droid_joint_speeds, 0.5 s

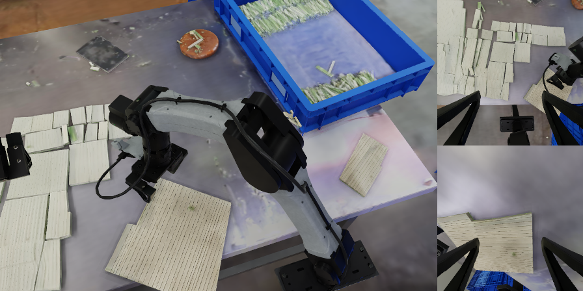R joints 41 127 103 -68 -11 -2, 297 46 57, -15 13 -98, 66 -73 -20, 98. L joints 12 77 97 -85 7 11, 271 289 306, 44 -3 -90, -2 -100 2, 98. Camera -109 31 813, 52 -17 -84, -31 -95 0

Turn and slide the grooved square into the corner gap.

[0.07, -1.03, -1.42, 0.65, 0.13, 1.46, 0.00, 0.00, 0.00, 0.00, 0.00, 0.00, 0.00, 0.00]
